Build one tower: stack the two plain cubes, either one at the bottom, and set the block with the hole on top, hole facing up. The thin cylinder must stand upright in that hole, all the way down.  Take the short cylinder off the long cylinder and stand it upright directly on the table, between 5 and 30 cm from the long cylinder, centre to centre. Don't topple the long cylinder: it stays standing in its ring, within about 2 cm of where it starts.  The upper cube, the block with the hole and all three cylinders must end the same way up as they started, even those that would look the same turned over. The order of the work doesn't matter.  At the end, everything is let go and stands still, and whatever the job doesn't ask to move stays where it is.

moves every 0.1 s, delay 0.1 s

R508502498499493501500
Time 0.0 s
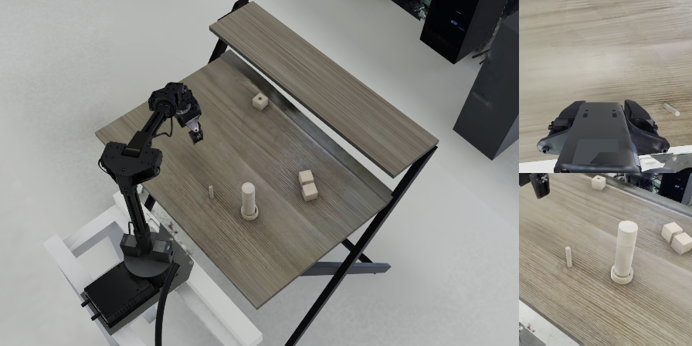C557 R462799469509599510444497583048

R517506495497485502500
R527505492497484502500
R536504491498485501500
R524503494499493501500
R523504494499494501500
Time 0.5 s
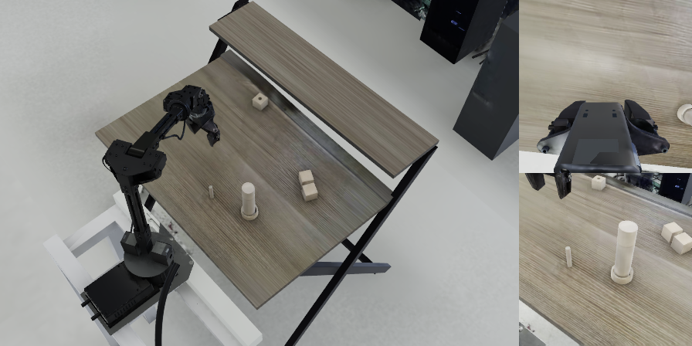C557 R473800467507599508425500566048

R529505491498488502500
R528505491498492502500
R529505490499492502500
R532506489498487502500
R529506490498492502500
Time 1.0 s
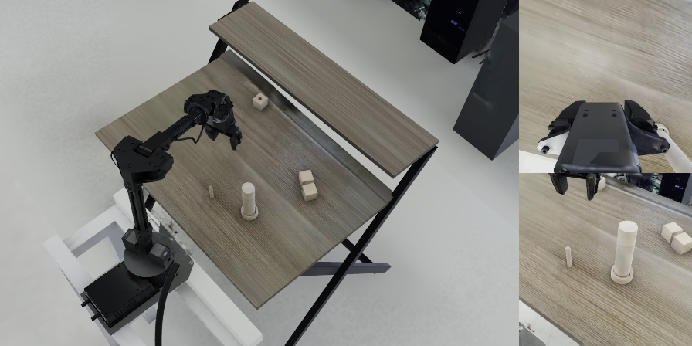C557 R486801464505600507410501544048

R528506491499492502500
R532506489498487502500
R528506489498492502500
R528506489498492502500
R530507489497487503500
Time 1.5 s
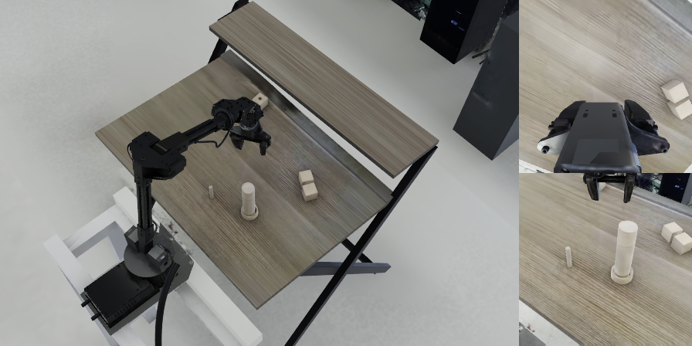C557 R500802461504600506403503525048

R526507489498491503500
R527508488498492503500
R530508488498487503500
R527508489498491502500
R526509488497491502500
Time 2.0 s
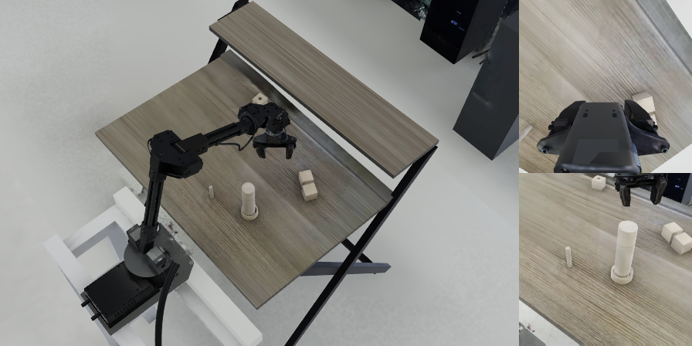C557 R515804456503600504400503505048

R529508488497487502500
R524509488497491502500
R521509488497492502500
R519509490498489503500
R516509491498491502500
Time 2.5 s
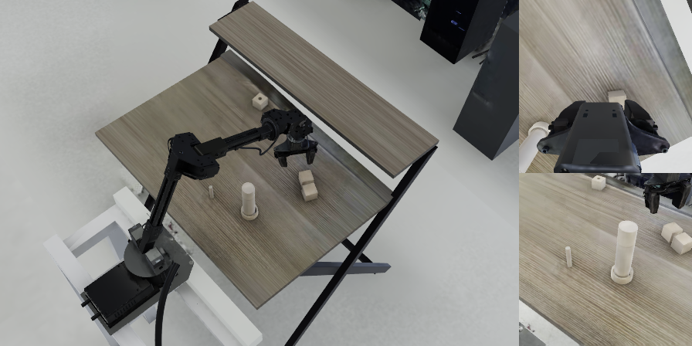C557 R525807454502600501402502482048

R513511492498495502500
R510510494499496501500
R507509495499497501500
R504510494
R502510494499500502500
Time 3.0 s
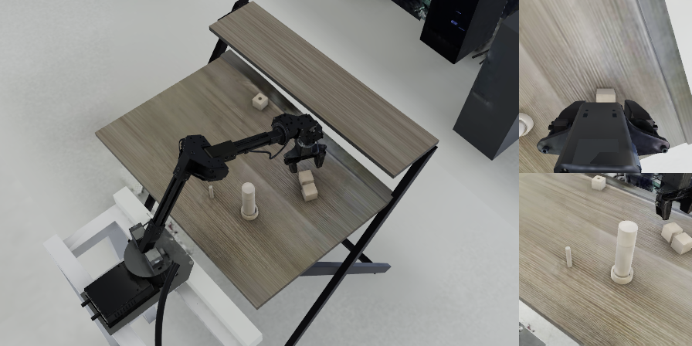C557 R529810453501600500403501476048

R500510494498500502500
R500510494
R501509495
R502509495
R501508496
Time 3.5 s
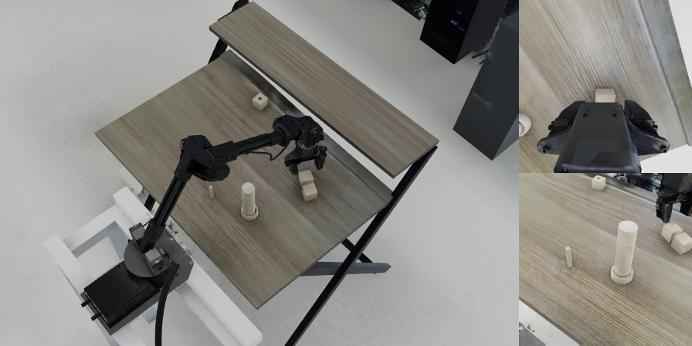C557 R529811453501600500403501476048

R500507495
R500507495
R501506495
R501505496
R501505496
R501504497
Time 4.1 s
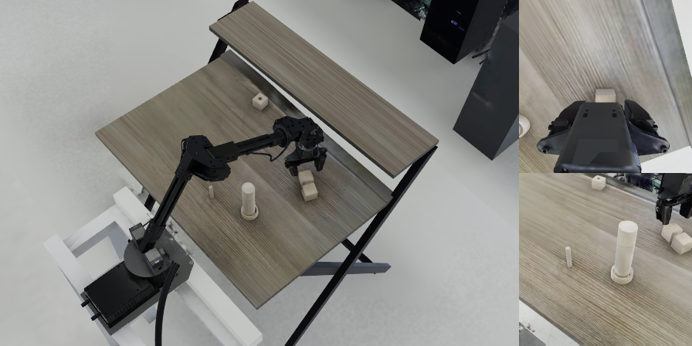C557 R529812452501600499403500476048

R501503497
R500502498
hold
hold
hold
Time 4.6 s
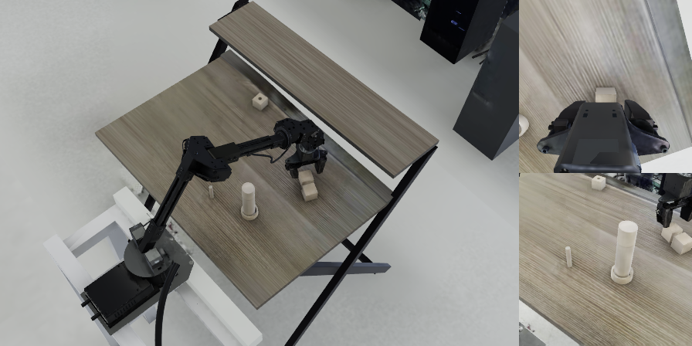C557 R530813451500600499403500476048

R501505499
R500512499500501501500
R499517499
R499518499
R499514499
R499510499
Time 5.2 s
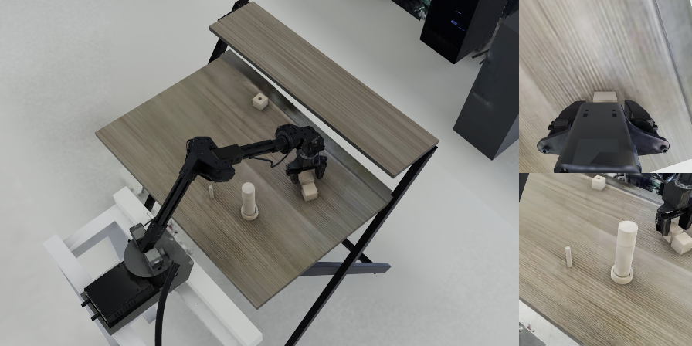C557 R530820451500600498403499476048

R500505500500500500460
R500502500500500500460
R499501500500500501466
R500500500500500500472
R499500500500500500472
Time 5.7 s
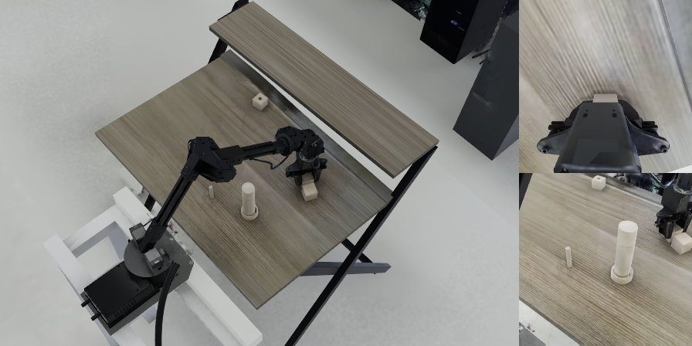C557 R530821451500600498403499476028

R499500500500500501472
R501487501501500499490
R502474502
R500463501501499499490
R499457499
R495454494
R490455489501499500490
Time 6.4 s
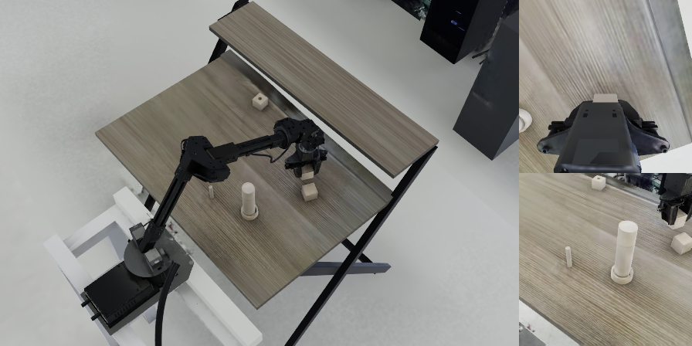C557 R529808450500600498403500475028

R498475482500498500490
R507496477501499499490
R507514482500500501490
R506519491
R504518498
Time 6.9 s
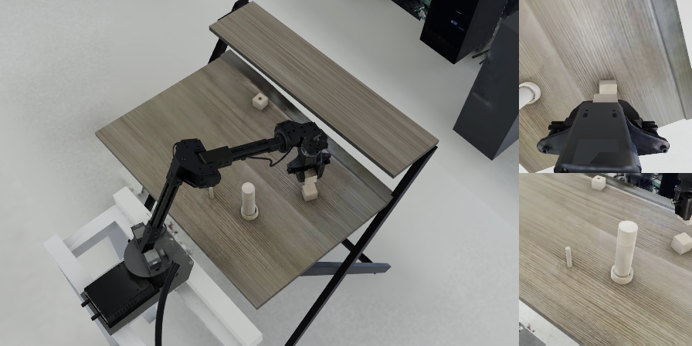C557 R531804441501600499404500473029

R502515500500499502490
R501512501
R501510501
R501508500
R501505499
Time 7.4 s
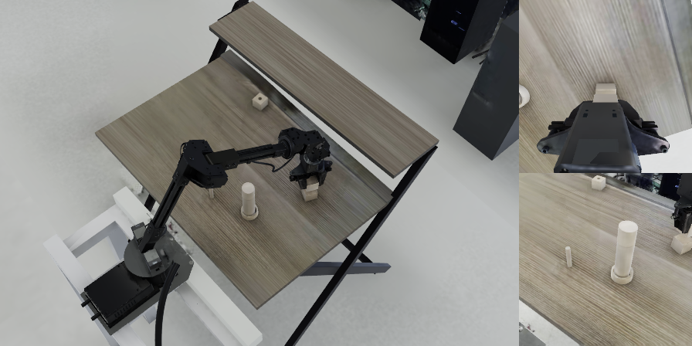C557 R531811441499600498404499472029

R500506500
R500506500
R500506500
R500505501
R500504501
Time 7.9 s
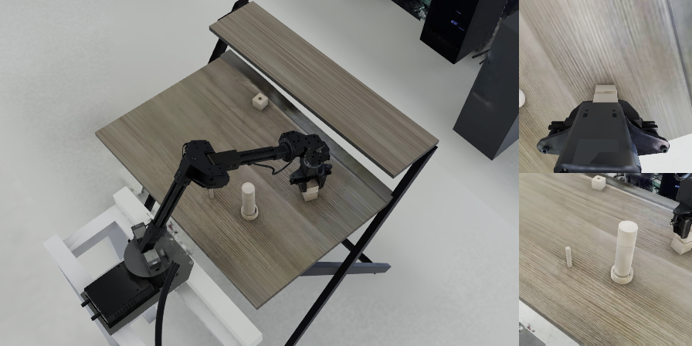C557 R532813441499600498404499472029

R500503501
hold
hold
hold
R500499501500500499514
R499500500500500500514
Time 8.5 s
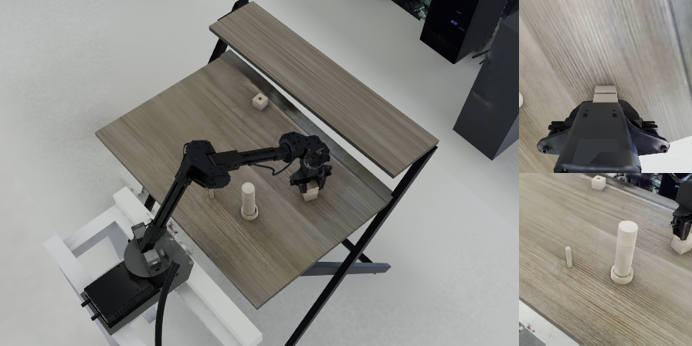C557 R532814441499600498404499472030

R499500500500500500512
hold
hold
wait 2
R501485501501500499506
R503471502501501498506
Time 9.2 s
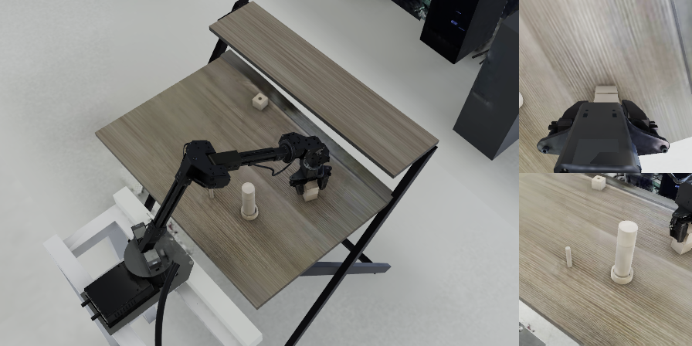C557 R532814441499600498404499472044

R496459502501500498500
R489453502501498499500
R477457497
R468462491500500500500
R464472488
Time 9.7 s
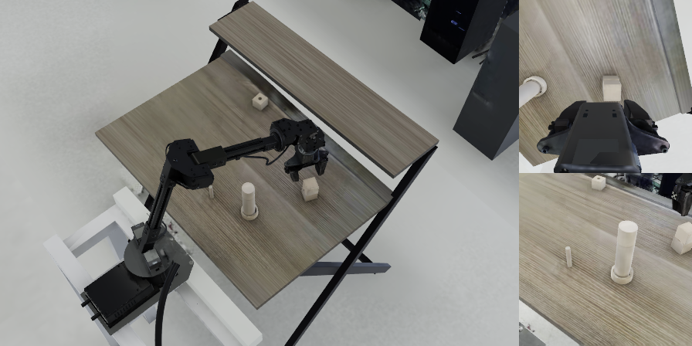C557 R525794438502600499404502472047

R465480489
R469484492499499501500
R468486491
R465489490500499500500
R469491491
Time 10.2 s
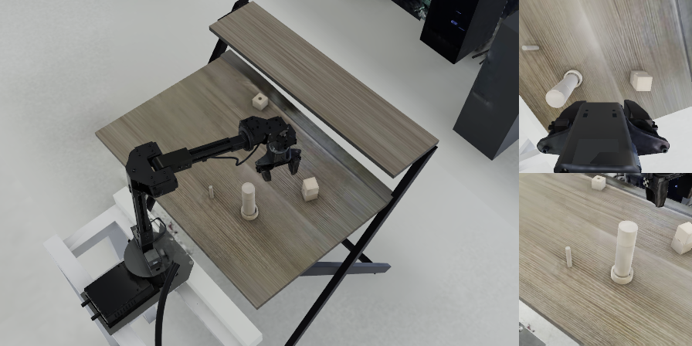C557 R509787433501600499405501470047

R474495493
R477498494
R479499494
R485498496
R490502498
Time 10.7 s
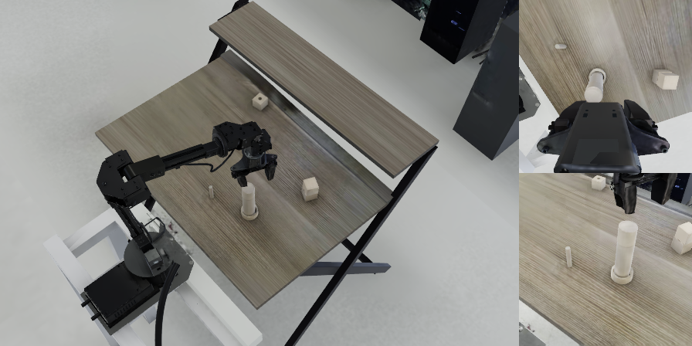C557 R498786429500600499405500470047

R492505499
R493505499499499501500
R494504499
R496503500
R497504501
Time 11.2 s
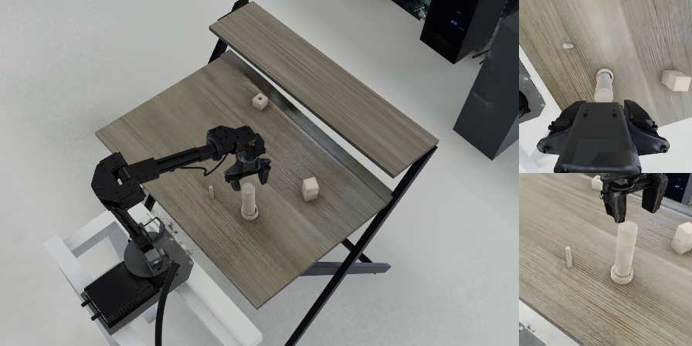C557 R496789428499600498405498469047

R499505501501500499500
R499504501
R499503501
hold
hold
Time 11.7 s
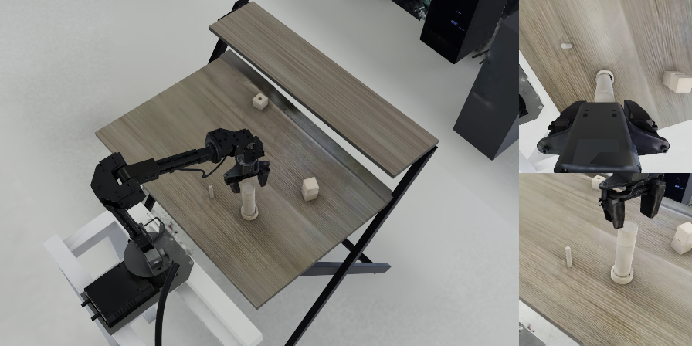C557 R496791428500600498405499469047

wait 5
R500508500
R500516500499500501500
R498518499
R499517499
R499513499
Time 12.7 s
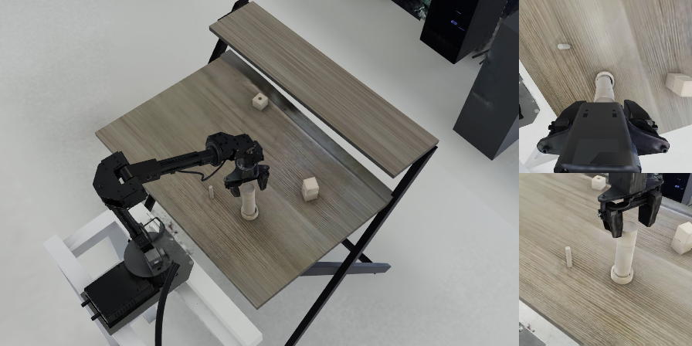C557 R495796428500600499405500469047

R500510500
R500506500500500500460
R499503500500500500460
R499502500499500501468
R500501500499500501473
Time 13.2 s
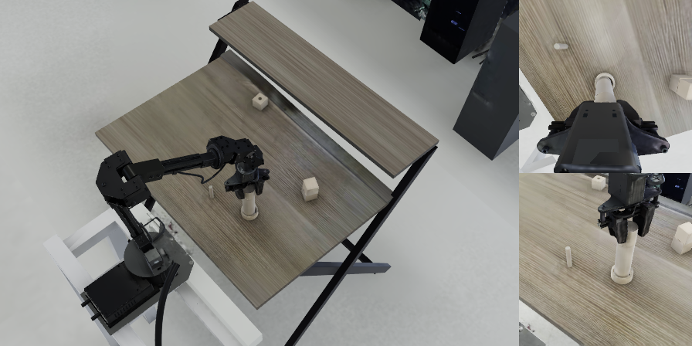C557 R496799428500600499405500469028

R499502500500500501473
R499502499500500501473
R501490502500500500490
R504478505501500498490
R511487515500500499490
R518499525
